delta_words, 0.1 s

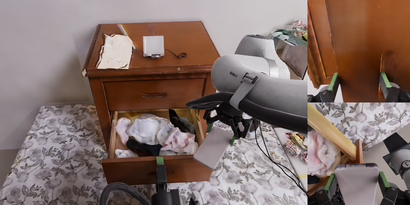R 218 609 477, -16 97 -19, 80 1 -60, 76. L 12 708 432, -6 -1 100, -1 100 1, 73. Camera 942, -1 68 73, 100 1 0

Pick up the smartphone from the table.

R left 13 up 6 near 9 cw 3 tipright 1 close 41 L left 1 up 2 near 14 tipnear 1 cw 1 close 40
